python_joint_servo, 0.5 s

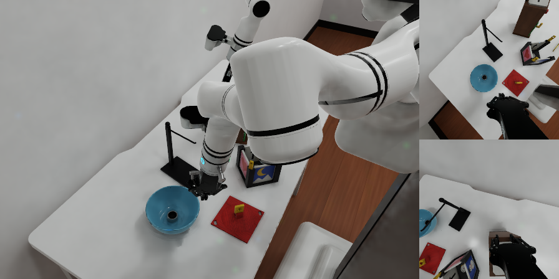R joints 88 86 -4 52 -60 38 22, 481 -111 181, 26 10 -96, 34 -94 -1, 39. L joints -38 -49 149 110 -72 -48 -6, 295 295 186, 20 -7 -98, -73 -68 -10, 3. Camera 53 686 799, 37 -63 -68, -85 -52 1
right.servo_j([1.537, 1.501, -0.074, 0.911, -1.046, 0.671, 0.377])
right.gripper.move(0.039)
left.servo_j([-0.664, -0.852, 2.605, 1.928, -1.254, -0.831, -0.110])
left.gripper.move(0.003)

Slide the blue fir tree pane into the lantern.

right.servo_j([1.559, 1.427, -0.141, 1.091, -1.098, 0.579, 0.495])
